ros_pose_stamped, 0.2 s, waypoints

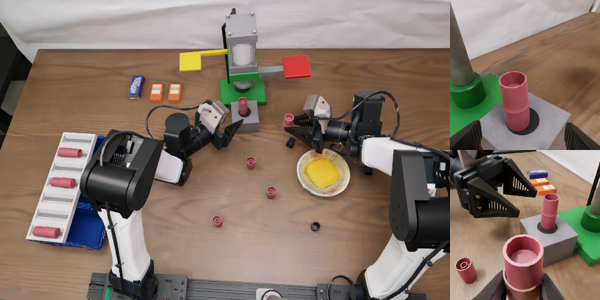R 402 -91 127, 32 90 -29, 94 -33 0, 25. L 444 63 101, 69 -69 -19, -71 -70 -5, 58. Camera -6 -4 856, 41 10 -90, 6 -100 -8
right_pose: {position: {x: 0.4022, y: -0.0911, z: 0.1269}, orientation: {x: -0.655, y: -0.463, z: -0.486, w: 0.347}}
right_gripper: {position: 0.0248}
left_pose: {position: {x: 0.4444, y: 0.0629, z: 0.1011}, orientation: {x: 0.705, y: -0.311, z: 0.594, w: 0.230}}
left_gripper: {position: 0.0582}

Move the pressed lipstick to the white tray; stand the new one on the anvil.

right_pose: {position: {x: 0.4099, y: -0.0923, z: 0.1247}, orientation: {x: -0.653, y: -0.465, z: -0.487, w: 0.346}}
right_gripper: {position: 0.0193}
left_pose: {position: {x: 0.4446, y: 0.0649, z: 0.0948}, orientation: {x: 0.716, y: -0.299, z: 0.584, w: 0.240}}
